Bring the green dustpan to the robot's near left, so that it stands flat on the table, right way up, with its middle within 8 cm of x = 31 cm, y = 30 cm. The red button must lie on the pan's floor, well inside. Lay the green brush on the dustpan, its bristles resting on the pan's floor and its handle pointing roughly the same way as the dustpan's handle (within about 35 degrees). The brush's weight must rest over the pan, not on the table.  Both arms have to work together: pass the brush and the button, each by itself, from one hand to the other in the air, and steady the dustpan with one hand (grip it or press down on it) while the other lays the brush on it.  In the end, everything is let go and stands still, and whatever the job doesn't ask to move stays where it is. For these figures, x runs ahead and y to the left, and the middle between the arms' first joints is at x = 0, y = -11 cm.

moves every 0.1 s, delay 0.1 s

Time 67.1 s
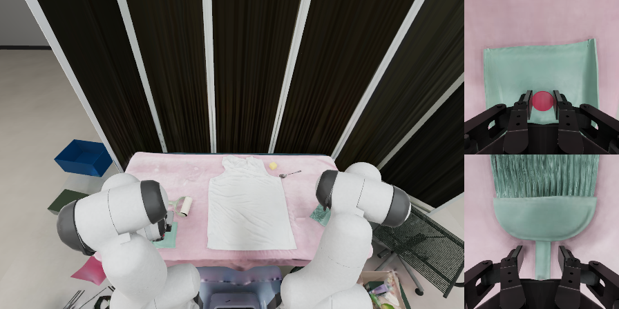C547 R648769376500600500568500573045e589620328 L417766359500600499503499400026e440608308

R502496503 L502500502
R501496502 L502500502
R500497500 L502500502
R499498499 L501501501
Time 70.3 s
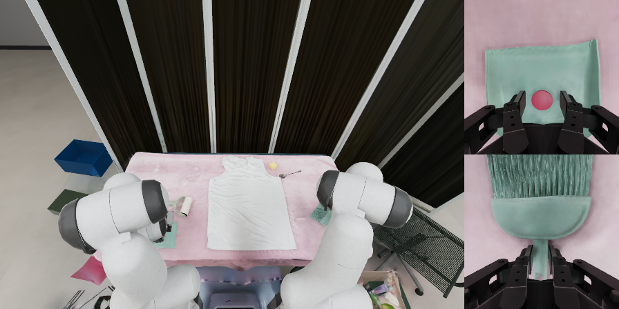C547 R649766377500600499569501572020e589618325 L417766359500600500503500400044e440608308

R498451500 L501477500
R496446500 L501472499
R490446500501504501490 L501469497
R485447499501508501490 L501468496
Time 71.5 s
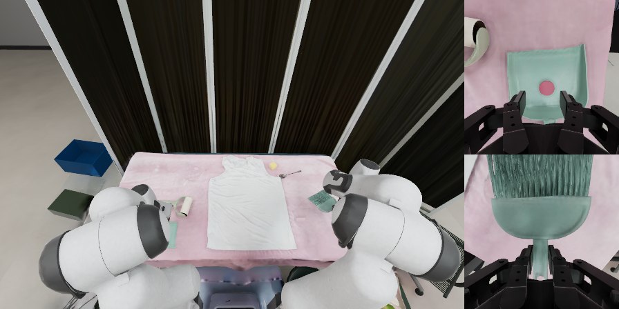C547 R631734377497600493589506546020e585605295 L418749361501600501502501400044e446604286

R446496503498518501490 L497470493499498498500
R446495503498518501490 L497470493499498498500
R447495503499518501490 L498470495499499497500
R447495504499518501490 L499470497500499496500
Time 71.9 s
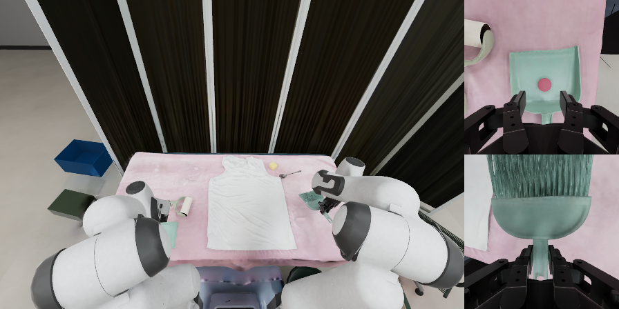C547 R616734377495599490596507528020e584605291 L418743360503600501503501400044e448604279

R447495503499518502490 L500470498500500496500
R446495503499518502490 L503471499500500495500
R445495504499518503490 L506471500500500494500
R444495504499519504490 L508471501500500494500
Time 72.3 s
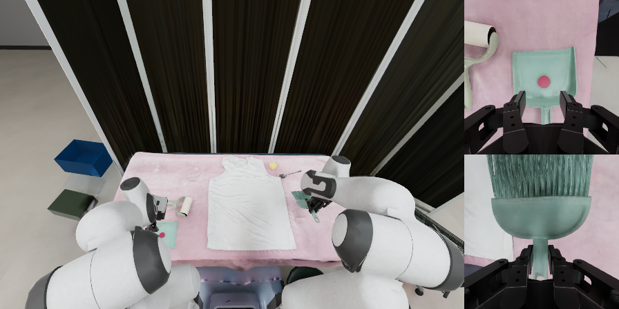C547 R602733377494599489599507510020e582604288 L418737360506600501503501400044e449604272

R444495504499519504490 L510472502500500494500
R444495504498519504490 L511473503500500494500
R444496504498519504490 L512473503500501494500
R443496504498519504490 L513475504500501494500
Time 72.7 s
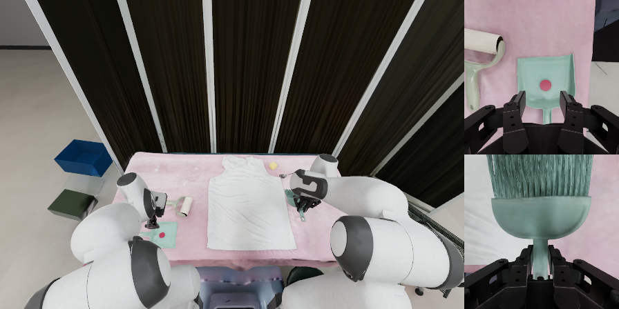C547 R587732378490599487599508491020e581604287 L420731362510599501504501400044e450605268

R443496504498519503490 L514476505500501494500
R444496504498519503490 L515477505500500494500
R443496504498519503490 L517479506499500494500
R444496503498519504490 L517480506499500494500
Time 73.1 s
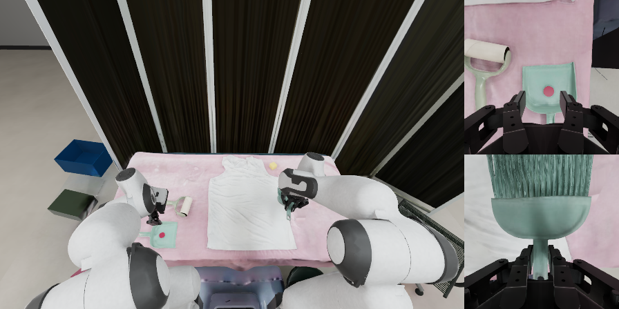C547 R572731378487598487596508472020e579604287 L424727364514599502503501400044e450605266

R444496503498519504490 L518481506499500494500
R444496504499519504490 L518482507499500494500
R444496505499520504490 L519483507499499494500
R444496507499520503490 L519484507499499494500
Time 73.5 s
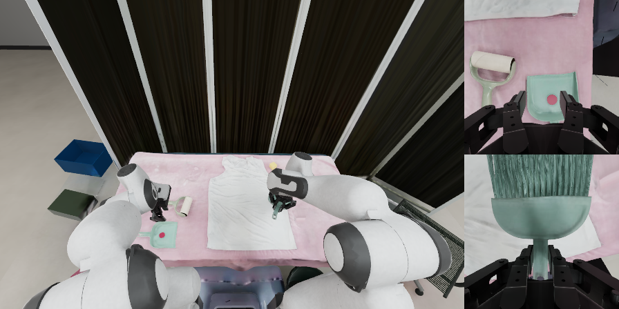C547 R557730378483598486589508455020e577604287 L429724367519598502502501400044e449606266

R444496509499520503490 L519485507499499494500
R444496511500520503490 L519485507499499494500
R444496513500519503490 L519485508499499494500
R444497513500519503490 L519485508498499494500
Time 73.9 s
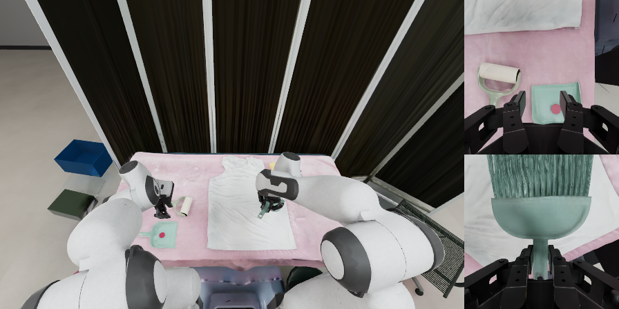C547 R542729377480597486578507438020e575604287 L434722369523597503502502400044e448606266

R443499514499520503490 L519486508498499495500
R443501514499520503490 L519487509498499495500
R442502515499520503490 L519487509498499495500
R442503515498520503490 L519488509497498495500
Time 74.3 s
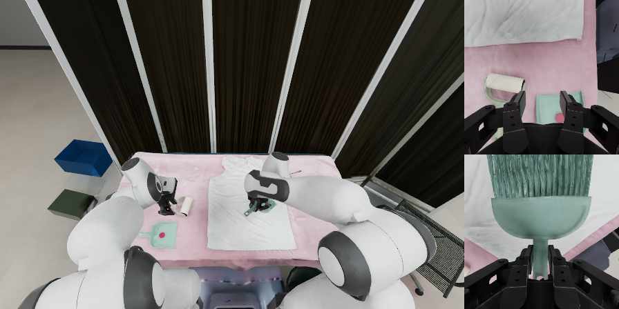C547 R527727377477597488565507425020e572604288 L439719372527596503502503400044e448605266

R442503515498520503490 L519488510497498495500
R441503516498520504490 L519488510497498495500
R441503516498520504490 L519489510497499495500
R441503515498520504490 L520489510497499495500
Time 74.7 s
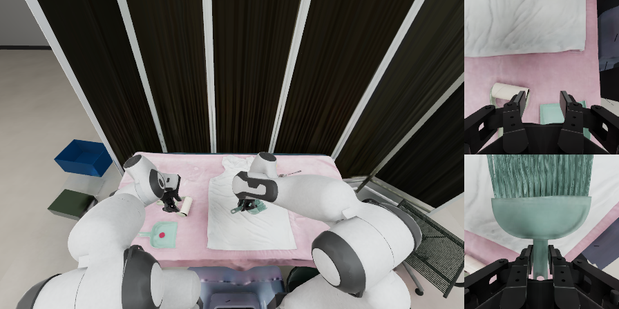C547 R513726378474596490550505413020e569604291 L444717375531595504502503400044e447605267

R440503515498520503490 L520489510496499494500
R439502514498520503490 L520488511496498494500
R439502514498520503490 L519488511496498495500
R440503514498519504490 L519488511497499495500
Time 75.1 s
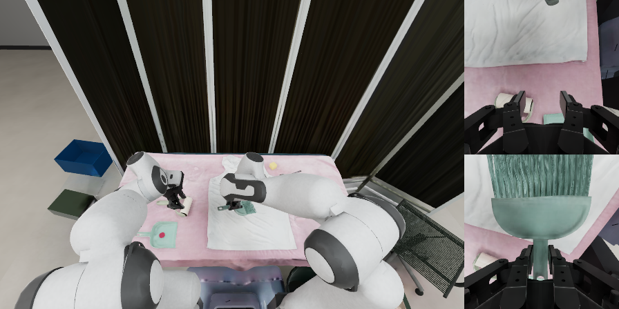C547 R498725379472596493532503405020e565605294 L450715378536593504502503400044e446605269

R444504513498518504490 L518489510497499495500
R450504513499516504490 L516490508497499496500
R456505513499514504490 L514491507497499496500
R464504512499511504490 L511492505497499497500
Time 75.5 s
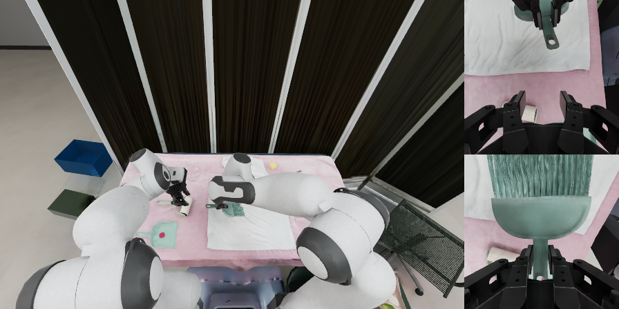C547 R486725379470595496517501402020e562606297 L454713380539592504502503400044e446605271

R468504511499510503490 L510492504497499497500
R472504511500508503490 L509492503497499498500
R474504510500507503490 L508492503497499498500
R475505510500506503490 L508493503497499498500
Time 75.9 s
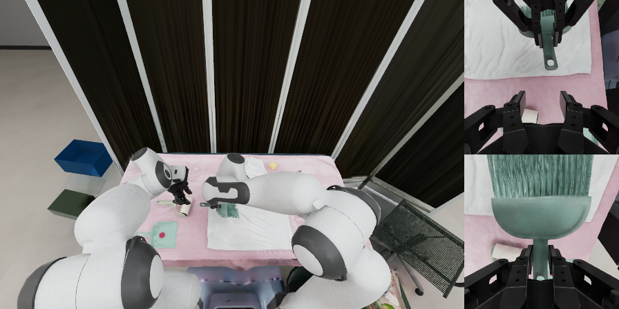C547 R480725380469595496510500400020e560607299 L456713381540592504502503400044e446604272

R477505509500506503490 L507493503497499498500
R477505509501505503490 L507493503496498498500
R477505509501505503490 L507493502496498497500
R479505509501504502490 L507493502497499498500
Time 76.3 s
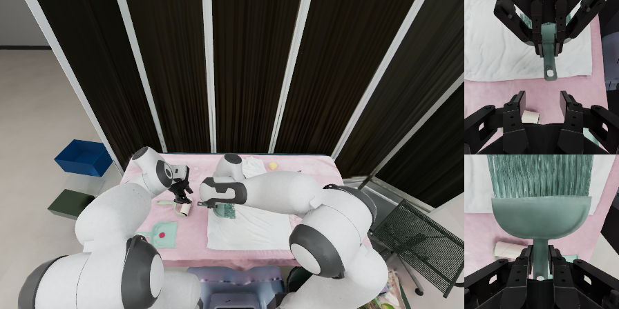C547 R477724380468595497506499400020e558607300 L457712382541591504502503400044e446604272

R482505508501503502490 L505494501497499498500
R485505509501502502490 L505494501497499498500
R487505509501502502490 L504494501497499498500
R488505509 L504494501497499499500
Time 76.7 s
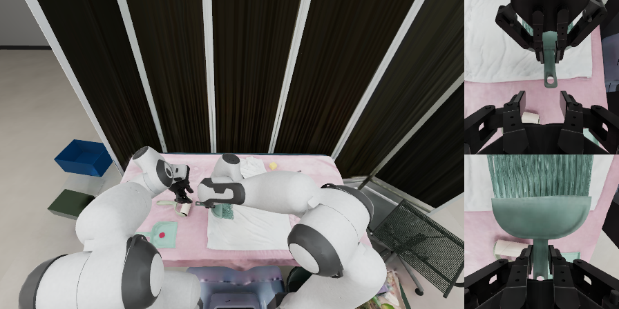C547 R476724380468595497504498400020e558608301 L457712382541591504502503400044e446604273

R488505508 L503494500497499499500
R488505508 L503494500497499499500
R488505508 L503495500497499499500
R488505508 L503495500497499499500
R488505508 L503495500497499499500
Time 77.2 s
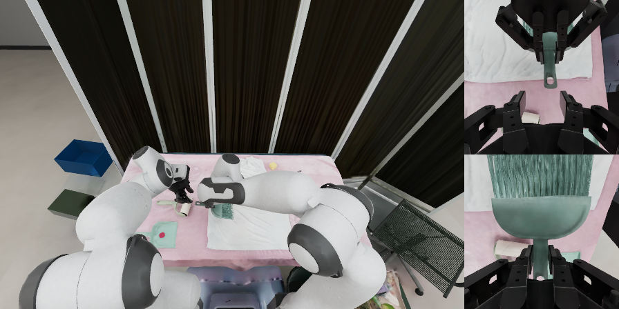C547 R475725380468595497504499400020e557608301 L457712382541591504502503400044e446604273

R489505507 L503494500497499499500
R492504505 L503494500497499499500
R495502502 L503495501
R498499501 L502496500
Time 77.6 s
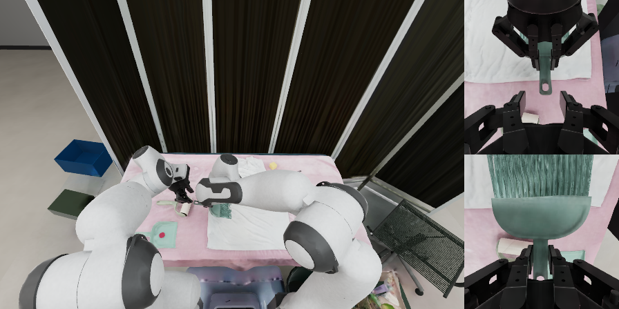C547 R473726382467595499503499400020e556609303 L457711382542591503503502400044e446604273

R500498500 L502497500
R500497499 L502497500
R500497499 L502497500
R501497498 L502496500
R501498498 L502496500
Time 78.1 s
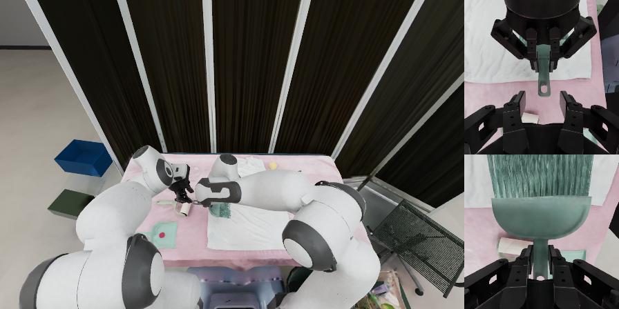C547 R473726383467594499503500400020e556609304 L458711382542591502503501400044e446604273

R501498498 L502497500
R501498498 L501498500
R501498498 L501498500
R501498498 L501498500
R501498498 L501498500
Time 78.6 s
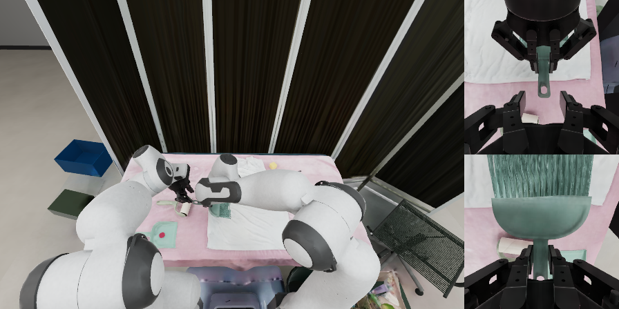C547 R473726383467594498503499400020e556609304 L458711382542591502503501400044e446604273

R501498498 L501498500
R501498498
R502498498
R502498499
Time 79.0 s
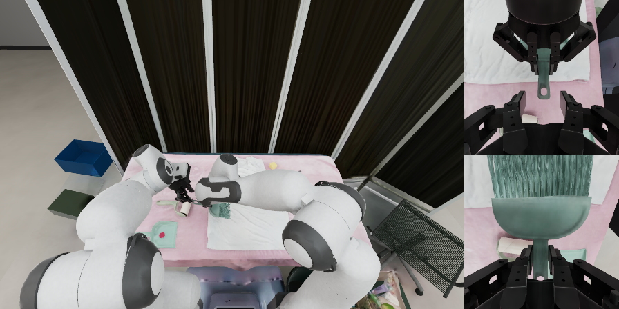C547 R472726382467594498502499400020e556609304 L458711382542591502503500400044e446604274

R502498499
R502498499
R502498499 L501508500
R502498499 L504515499
R502498499 L508528499500501499500
R502498499 L512539499
R502499499 L512542499
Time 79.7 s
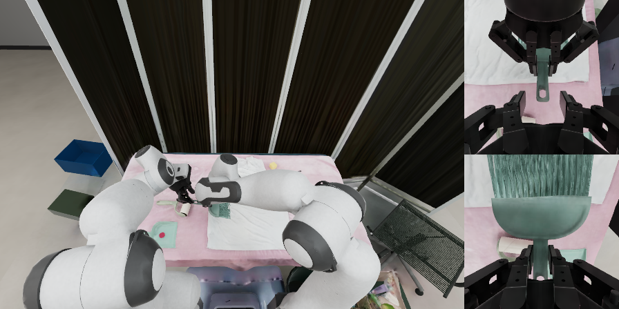C547 R472726383466594499502499400020e556609303 L460715382543590500504498400044e446604277

R502500498 L510540499501502500500
R502501498 L506527499
R503501498 L502516501503502501500
R503501498 L500507501504501501460
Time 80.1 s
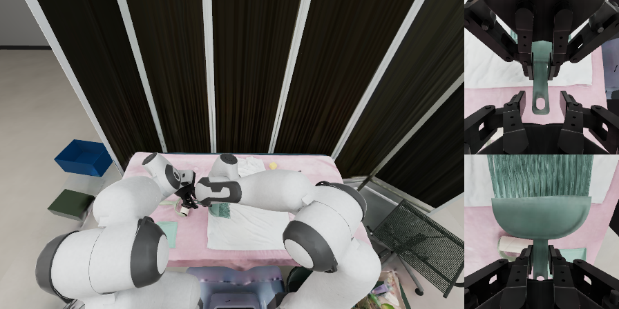C547 R472725383466594499502499400020e556609303 L463724382543590497503496400044e446604283

R503501498 L499503501504501501460
R502501498 L499502501504501500460
R502501498 L499502500504501500469
R502501499 L499502500504501500479
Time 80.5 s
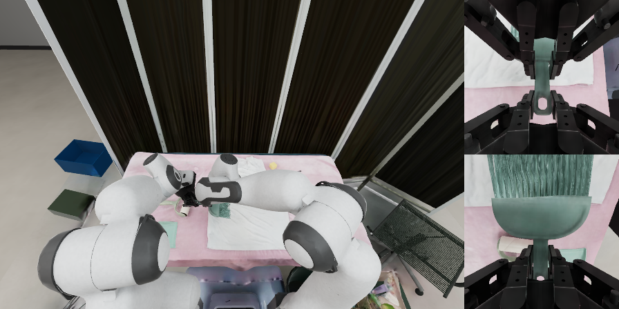C547 R472725382466594499502500400020e556609303 L463724382543590498504496400020e446604284

R502501499 L499502500504501500480
R502501499 L499502500504501500480
R502501499 L499502500504501500480
R502501499 L499502500504502500490
R502501499 L499501500504502500490
L499501500503502501490
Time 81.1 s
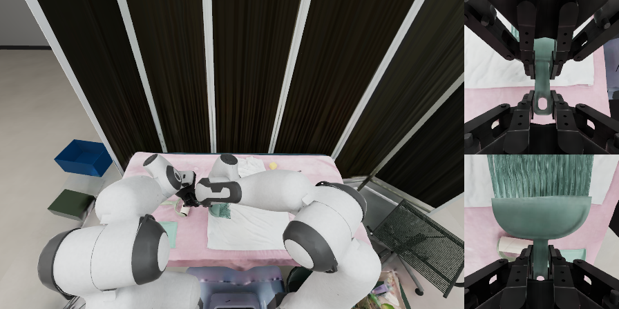C547 R473726382466594499503500400020e556609303 L463725382544590498504496400020e446604284

L498500501503501501490
R501499500500500500520 L498500501503501501490
R501499500500500500520 L498500501503501501490
R501499500500500500520 L498500501503501501490
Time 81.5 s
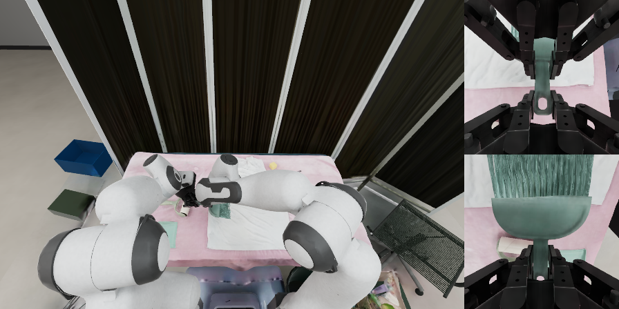C547 R473726382467594499503500400027e556609303 L463725382543590499503497400020e446604284

R501499500500500500513
L500499498
L501499497
L501498498
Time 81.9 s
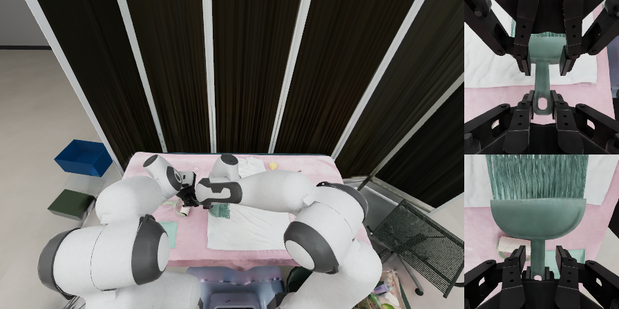C547 R473725382466594499503500400040e556609303 L463726382543590500503499400020e446604283

L500497498
L500497498
L500497498
L500497498
L500497498
R502493500500500499500 L500497498
R504485500500500498500 L500498499
R495482492500500496500 L488499495
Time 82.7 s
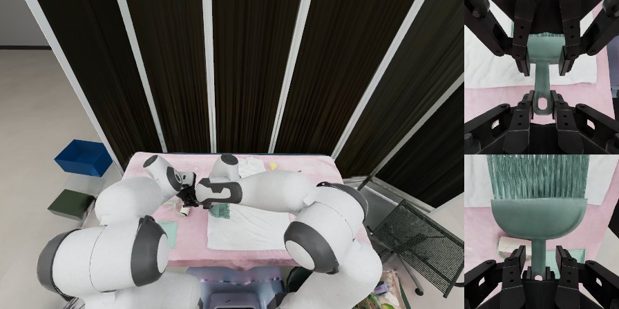C547 R473725382466594499503500400040e557608302 L463725382543590500503499400020e446604283

R486481484500500494500 L477501492
R478490480500500493500 L464502488
R471498478500501493500 L454503484
R470506480499501493500 L449503481
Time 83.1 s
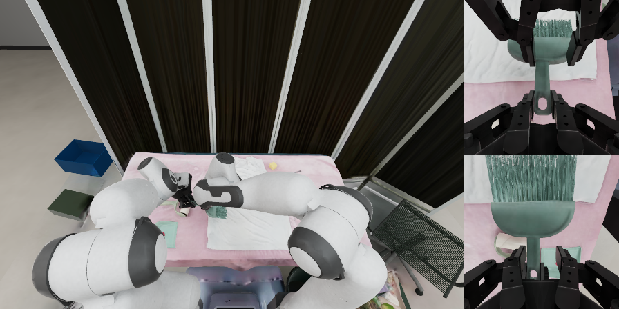C547 R469721377470595499504501400040e557608300 L455726381544590502504501400020e445604281

R470510483499501493500 L449502480498500501490
R470514487499501493500 L450501480
R469516489500502494500 L451501480
R467517490500502494500 L451501480
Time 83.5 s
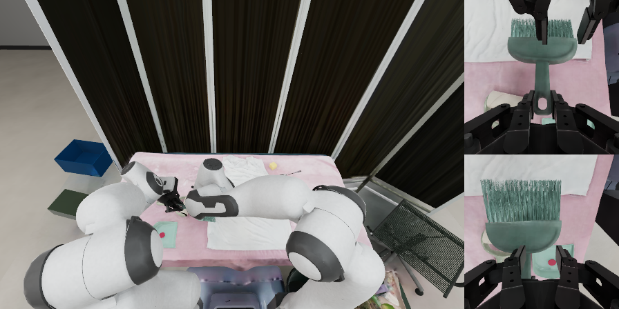C547 R463723370475597499504500400040e554608300 L441727376543590504506501400020e444604279

R466517490500502494500 L450502480498501501490
R465516490500501494500 L450501481
R465517491500501494500 L449501481
R465518491500502494500 L448501482497501501490
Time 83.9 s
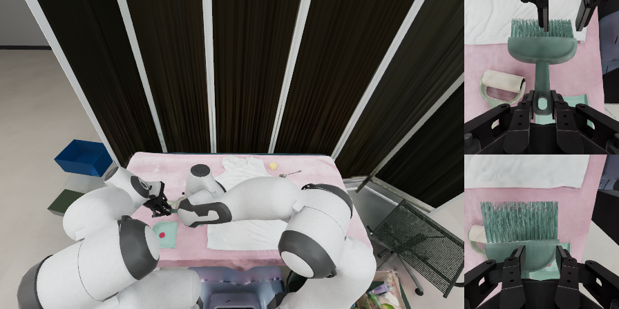C547 R456727366479598499505500400040e550610302 L428728371543590505506502400020e442604278

R466519491500502494500 L447501483497501501490
R467522492500502494500 L446502484496501501490
R468524492500501493500 L445504484495501501490
R470526494500501493500 L444506484495501501490
